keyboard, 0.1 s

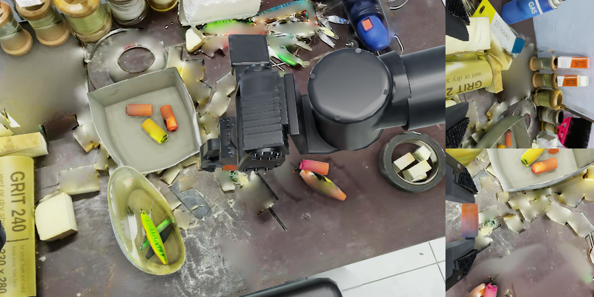R 24 678 193, -8 99 6, 100 8 5, 49. L -376 623 112, 0 57 82, 100 0 0, 82. Camera 767, 0 95 31, 100 0 0

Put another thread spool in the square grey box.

R> a13 r1 w5 i1 q1 x10
